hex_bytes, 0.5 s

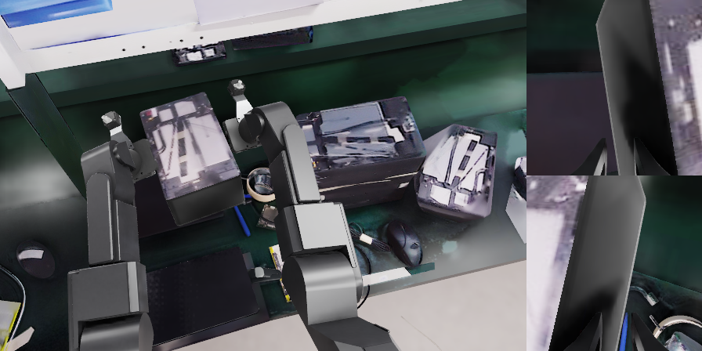R -69 829 569, -50 82 29, 81 31 50, 19. L -244 829 504, 20 86 48, 91 -34 23, 18. Base. Camera 992, 0 87 50, 100 0 0

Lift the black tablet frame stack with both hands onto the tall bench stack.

800800800800800800C1A800800800800800800C146C0807800
